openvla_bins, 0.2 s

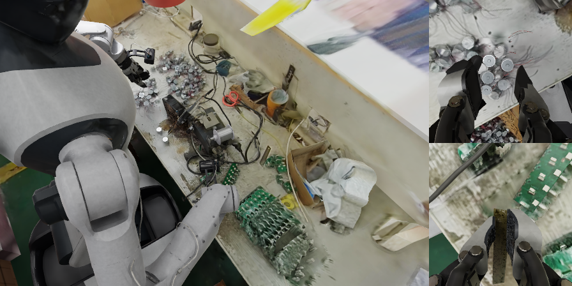R 3 186 988, -5 10 99, 99 -11 6, 11. L -305 -264 1151, 43 44 79, 8 85 -52, 32. Camera 985, -1 -52 -86

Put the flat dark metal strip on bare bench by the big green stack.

121 138 129 128 126 126 0 128 128 128 128 128 128 65
